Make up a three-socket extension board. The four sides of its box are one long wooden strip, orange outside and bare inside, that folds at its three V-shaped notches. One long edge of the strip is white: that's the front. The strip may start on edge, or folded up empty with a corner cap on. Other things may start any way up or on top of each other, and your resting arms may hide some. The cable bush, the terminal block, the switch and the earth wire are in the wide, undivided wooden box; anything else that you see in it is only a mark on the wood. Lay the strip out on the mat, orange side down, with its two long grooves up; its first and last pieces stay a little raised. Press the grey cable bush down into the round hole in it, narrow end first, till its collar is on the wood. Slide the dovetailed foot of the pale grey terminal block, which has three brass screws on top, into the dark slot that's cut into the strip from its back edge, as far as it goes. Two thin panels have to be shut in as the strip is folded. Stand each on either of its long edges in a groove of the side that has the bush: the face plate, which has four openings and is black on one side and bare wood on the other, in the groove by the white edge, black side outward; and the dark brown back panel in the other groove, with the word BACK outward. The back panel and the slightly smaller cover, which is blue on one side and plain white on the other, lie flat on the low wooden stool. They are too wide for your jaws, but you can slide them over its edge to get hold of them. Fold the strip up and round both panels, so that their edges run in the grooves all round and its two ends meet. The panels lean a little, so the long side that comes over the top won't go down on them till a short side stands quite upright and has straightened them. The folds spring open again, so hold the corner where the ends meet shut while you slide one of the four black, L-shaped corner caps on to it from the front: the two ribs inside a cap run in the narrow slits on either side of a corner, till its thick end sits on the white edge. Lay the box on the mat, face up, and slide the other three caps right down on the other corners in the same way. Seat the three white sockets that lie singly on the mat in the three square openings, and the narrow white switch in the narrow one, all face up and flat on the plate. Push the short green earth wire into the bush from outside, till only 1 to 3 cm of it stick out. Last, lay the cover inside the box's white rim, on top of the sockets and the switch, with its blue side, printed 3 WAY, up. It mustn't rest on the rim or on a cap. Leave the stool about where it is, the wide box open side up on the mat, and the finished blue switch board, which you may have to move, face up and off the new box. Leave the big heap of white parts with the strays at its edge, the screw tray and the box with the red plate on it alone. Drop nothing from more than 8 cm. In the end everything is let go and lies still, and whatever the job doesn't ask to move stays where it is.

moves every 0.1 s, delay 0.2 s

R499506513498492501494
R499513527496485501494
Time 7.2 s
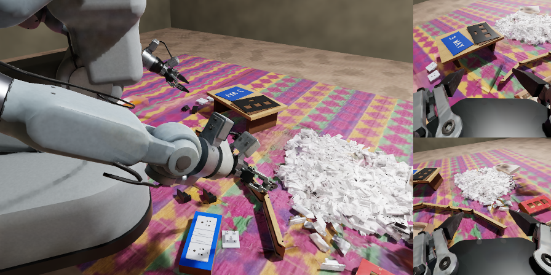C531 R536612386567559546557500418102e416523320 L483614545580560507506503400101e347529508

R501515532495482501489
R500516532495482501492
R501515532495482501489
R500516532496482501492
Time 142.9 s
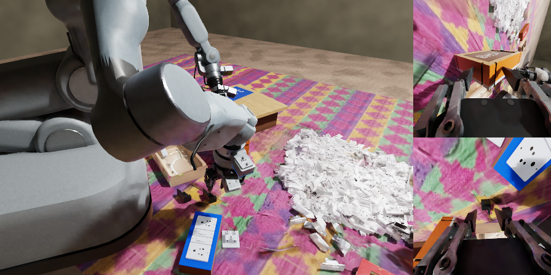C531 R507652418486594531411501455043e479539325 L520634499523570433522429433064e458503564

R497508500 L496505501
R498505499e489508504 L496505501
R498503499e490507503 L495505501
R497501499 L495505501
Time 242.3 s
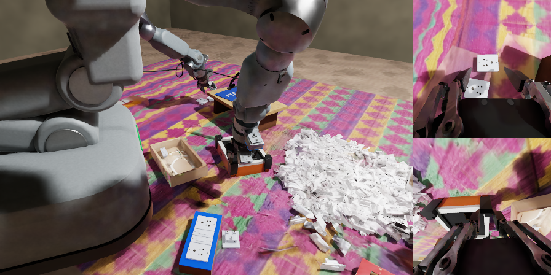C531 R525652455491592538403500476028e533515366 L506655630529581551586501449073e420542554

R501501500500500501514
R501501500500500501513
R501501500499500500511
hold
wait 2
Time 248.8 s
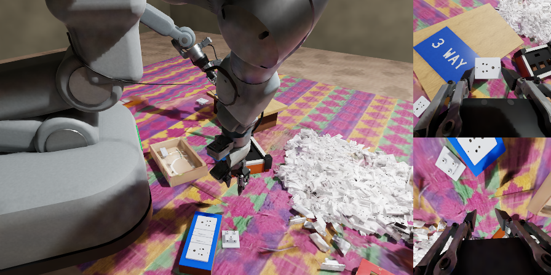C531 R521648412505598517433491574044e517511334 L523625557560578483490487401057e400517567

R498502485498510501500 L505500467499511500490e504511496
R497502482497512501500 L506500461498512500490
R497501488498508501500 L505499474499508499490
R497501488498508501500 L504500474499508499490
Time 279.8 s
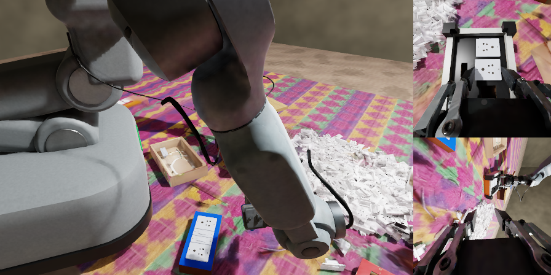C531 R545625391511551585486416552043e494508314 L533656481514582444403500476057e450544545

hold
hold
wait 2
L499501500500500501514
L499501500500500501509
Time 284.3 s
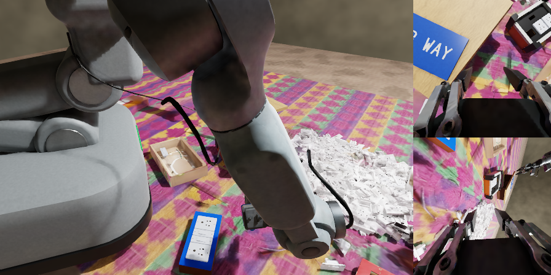C531 R545625391511551585486416552043e494508314 L509632561545587478466494406070e402513568

L491499533501488502500
L490500534500487502500
L491499535500486501500
L489500535501488502500
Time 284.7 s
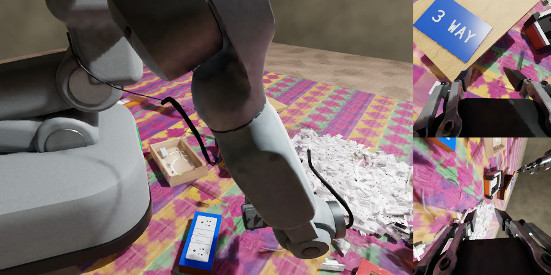C531 R545625391511551585486416552043e494508314 L505632574547588487483494402070e399510569

L490500533501488502500
L490499535501486501500e495501498
L490499534500487501500e495502498
L490501534500487501500
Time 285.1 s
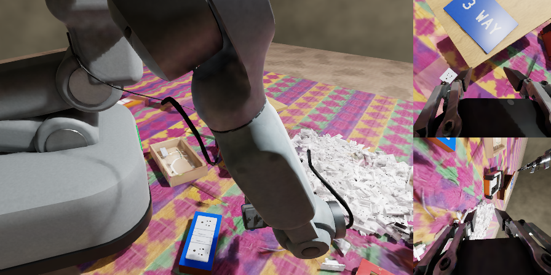C531 R545625391511551585486416552043e494508314 L500632589546589498505495400070e398509569

L490503535501485502500
L491503527500488502500
L493505525500487501500
L492509530500482502500
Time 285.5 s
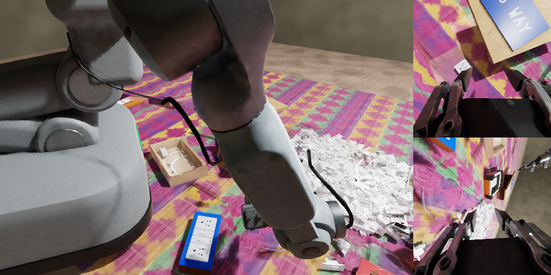C531 R545625391511551585486416552043e494508314 L496633601544590506521496402070e397510568

L492514527500481502500
L494515524501481501500
L495518518500482502500
L496522513500482502500
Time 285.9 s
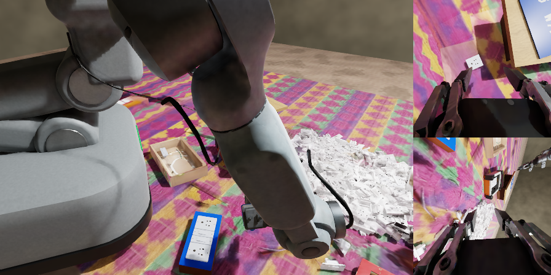C531 R545625391511551585486416552043e494508314 L493638613538590519548498412070e398516566

L500521511500483501500
L501519508500486501500e514516495
L501514508500488501500e514511498
L500509506500493500500
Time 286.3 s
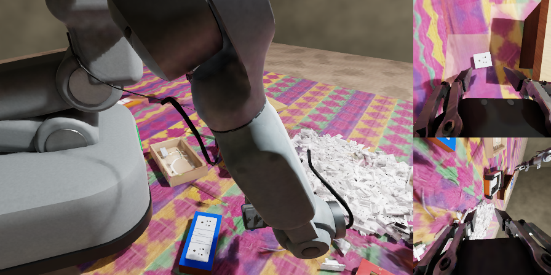C531 R545625391511551585486416552043e494508314 L491646617531592526565499424070e401524564

L502508503500497500500
L502508504500498500500
L503508502
L502507503500498500500
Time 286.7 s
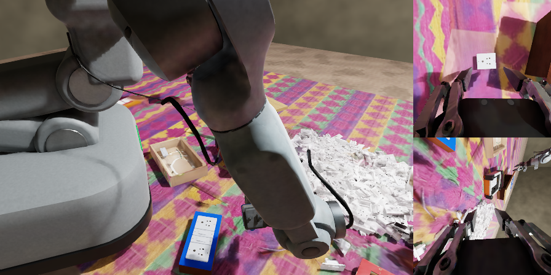C531 R545625391511551585486416552043e494508314 L491650619528592529572500431070e405528563

L503507503
L503507503500498500500e509500501
L502506503e509499502
L501502502
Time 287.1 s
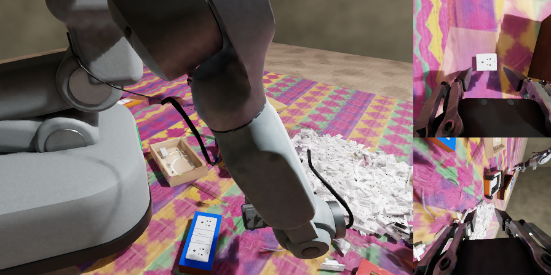C531 R545625391511551585486416552043e494508314 L492653620527592529574500432070e407530562

hold
L502500500
L502500500
L502500500
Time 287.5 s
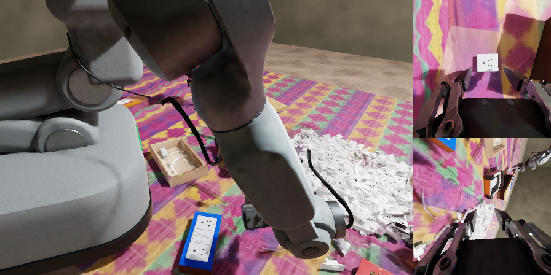C531 R545625391511551585486416552043e494508314 L492654621526592530574501433070e409530562

L502500499
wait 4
L502506502
L503511504
L502512504
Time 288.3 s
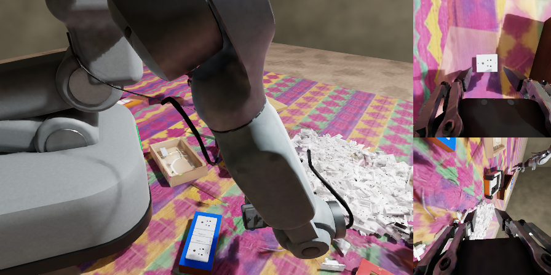C531 R545625391511551585486416552043e494508314 L492655621527592530574500433070e410530562

L500507505
L501505504
L501505504
L501507503
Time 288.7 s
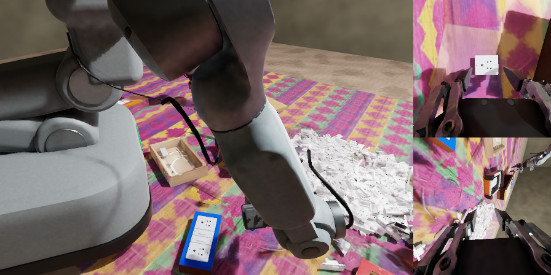C531 R545625391511551585486416552043e494508314 L493659622527592530574500433070e413533560

L501507504
L501507504
L500505503e507499501
L499502502500499500460e504497503
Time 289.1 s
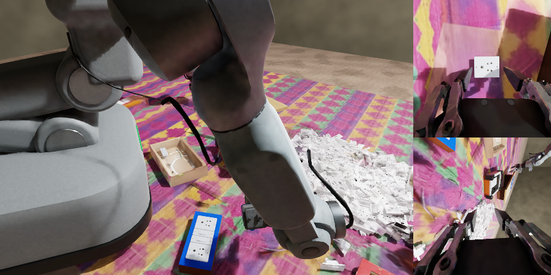C531 R545625391511551585486416552043e494508314 L495662622527592529574500433070e416535559

L499500502500500500460
L499499503501500500460
L499499502501500500460
L499499501500500500460
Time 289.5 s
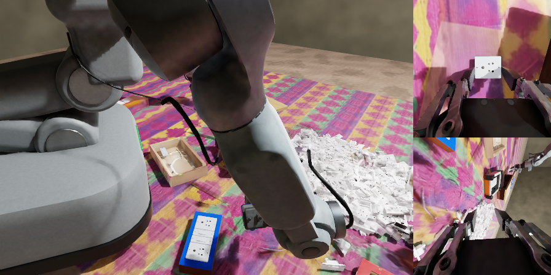C531 R545625391511551585486416552043e494508314 L495662623527592529574500433057e418535560

L499500501500500500460
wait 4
L500481499500501500490
L501461497500503500490
L507449490499510498490
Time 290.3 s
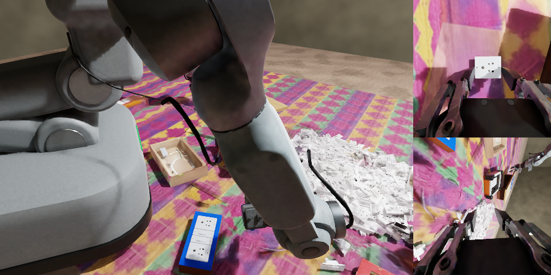C531 R545625391511551585486416552043e494508314 L494660623526592530574500433057e415531561

L511450478497517498490
L509454473497520499490
L509456473497520498490
L509466467497519498490
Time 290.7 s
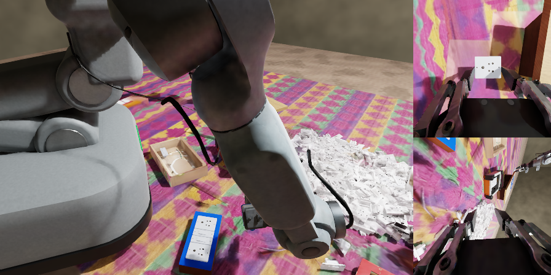C531 R545625391511551585486416552043e494508314 L496641620532592524563498422057e406520567

L509473465498519499490
L510483460497518500490
L511488462497516499490
L509492470498512499490
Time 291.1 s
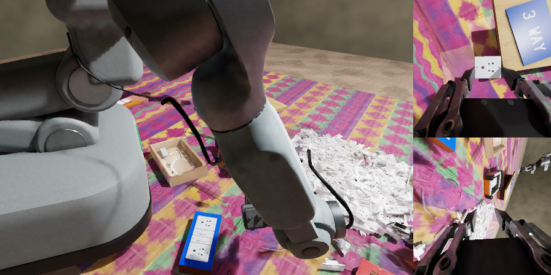C531 R545625391511551585486416552043e494508314 L499628608539592511539494408057e401508570

L508496471499511499490
L510497467499513499490
L511498465498513499490
L511499466498512499490
